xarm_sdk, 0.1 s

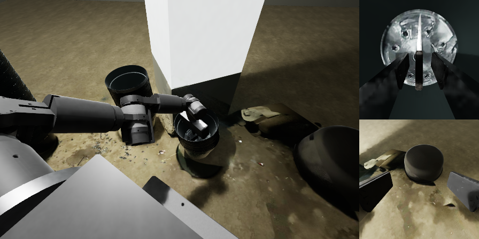R 631 -398 448, 76 0 -65, -4 -100 -4, 86. L 643 286 161, 22 -10 -97, -24 -97 5, 34. Base. Head 35 50. Camera 137 46 939, 53 38 -76, 58 -81 0
right.set_servo_cartesian([630.8, -398.2, 448.0, -176.4, -49.6, -5.0])
right.set_gripper_position(850)
left.set_servo_cartesian([642.6, 286.4, 160.8, 177.1, -13.7, -13.5])
left.set_gripper_position(339)
base.move(0.0, 0.0, 0.0)
head.move(35.3, 49.7)

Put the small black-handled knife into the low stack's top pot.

right.set_servo_cartesian([630.9, -398.2, 447.8, -176.4, -49.6, -5.1])
left.set_servo_cartesian([642.7, 282.2, 176.6, 176.6, -14.0, -13.5])
left.set_gripper_position(344)
base.move(-0.2, 0.1, 0.0)
head.move(35.2, 49.7)
